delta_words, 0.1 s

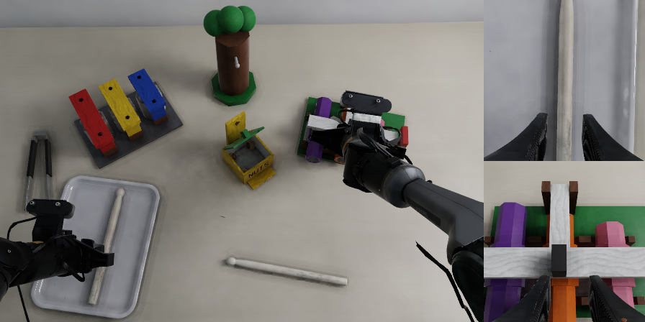R 217 762 400, 17 77 62, 97 -2 -24, 28. L -273 792 184, 24 92 32, 97 -21 -13, 25. Camera 856, 0 91 41, 100 0 0

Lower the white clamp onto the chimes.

R right 26 up 15 near 5 tipnear 7 cw 2 tipright 1 close 1 L right 0 open 1
